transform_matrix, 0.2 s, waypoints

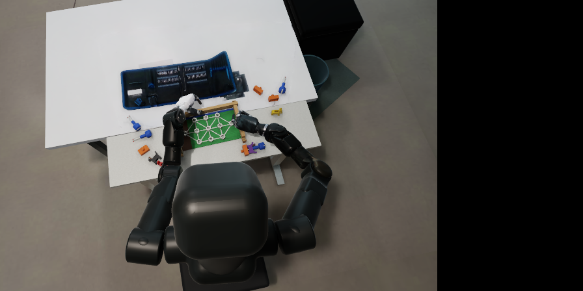R 532 -129 48, 75 16 -64, -16 99 6, 36, tips -33 85 168, -36 142 179, -33 94 115, -52 95 113, -70 99 108. L 579 46 54, 2 -65 -76, 100 5 -2, 32, tips 3 89 164, 5 143 177, 14 99 112, 32 102 111, 50 107 111. Camera 25 -5 1151, 31 -2 -95, -8 -100 -1
right matrix: -0.644 -0.159 0.748 0.532 -0.054 0.985 0.163 -0.129 -0.763 0.064 -0.643 0.048; gripper: 0.036; thumb: -0.033 0.085 0.168; index: -0.036 0.142 0.179; middle: -0.033 0.094 0.115; ring: -0.052 0.095 0.113; little: -0.070 0.099 0.108
left matrix: -0.051 0.998 0.022 0.579 0.762 0.053 -0.645 0.046 -0.645 -0.016 -0.764 0.054; gripper: 0.032; thumb: 0.003 0.089 0.164; index: 0.005 0.143 0.177; middle: 0.014 0.099 0.112; ring: 0.032 0.102 0.111; little: 0.050 0.107 0.111

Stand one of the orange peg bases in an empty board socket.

right matrix: -0.642 -0.159 0.750 0.533 -0.052 0.985 0.164 -0.128 -0.765 0.067 -0.641 0.049; gripper: 0.041; thumb: -0.033 0.086 0.168; index: -0.036 0.141 0.179
left matrix: -0.053 0.999 0.009 0.577 0.763 0.046 -0.645 0.041 -0.644 -0.028 -0.764 0.053; gripper: 0.039; thumb: 0.003 0.090 0.164
